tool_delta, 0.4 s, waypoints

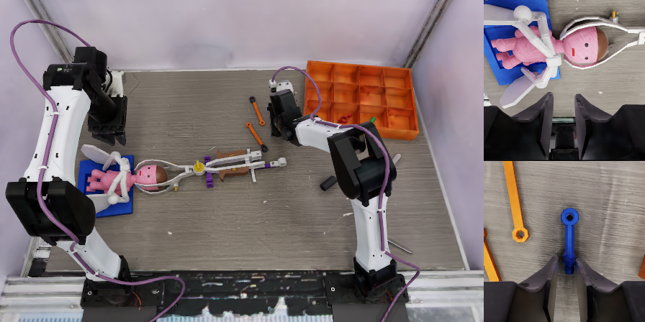R 101 943 659, -10 69 72, 99 -2 15, 20. L -319 745 487, 1 97 25, 100 -1 1, 23. Camera 962, -1 87 49, 100 2 0

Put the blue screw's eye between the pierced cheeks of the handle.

R502500500499500500480 L500500500501500500499
